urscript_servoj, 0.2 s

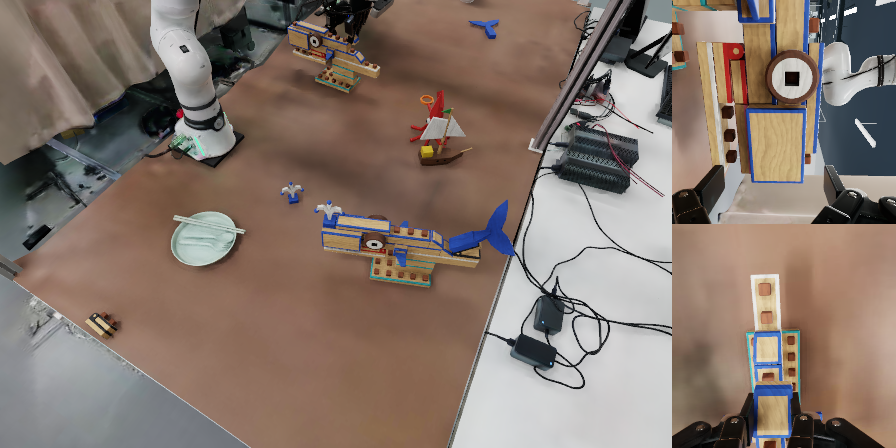R joints 61 15 -2 -109 11 119 57, 264 -2 205, -19 0 -98, -6 -100 1, 31. L joints 1 28 -44 -169 -118 103 106, 49 105 145, -24 -97 -1, 1 -1 100, 84. Camera 838 -1160 901, -28 50 -82, 88 48 -1
servoj([1.0613, 0.2689, -0.0304, -1.9095, 0.1871, 2.0703, 0.9952]) # right
rq_move(164) # right
servoj([0.0142, 0.4850, -0.7633, -2.9421, -2.0615, 1.8059, 1.8471]) # left
rq_move(13) # left

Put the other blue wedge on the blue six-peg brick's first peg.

servoj([1.0614, 0.3068, -0.0232, -1.9013, 0.1916, 2.1053, 0.9788]) # right
rq_move(255) # right
